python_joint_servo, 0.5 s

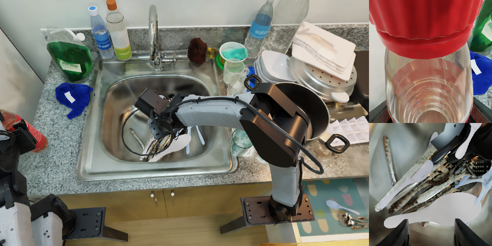R joints 54 116 76 -31 13 30, 290 25 35, 37 13 -92, 37 -93 2, 40. L joints 30 23 22 -22 6 2, 222 418 195, 84 37 -39, 40 -91 1, 57. Camera -87 5 733, 48 -7 -87, -7 -100 4
right.servo_j([0.943, 2.020, 1.333, -0.545, 0.228, 0.519])
right.gripper.move(0.040)
left.servo_j([0.518, 0.406, 0.381, -0.379, 0.098, 0.034])
left.gripper.move(0.057)

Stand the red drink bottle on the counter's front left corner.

right.servo_j([0.960, 2.510, 1.720, -0.400, 0.175, 0.381])
left.servo_j([0.665, 0.314, 0.220, -0.345, 0.371, 0.162])
left.gripper.move(0.042)
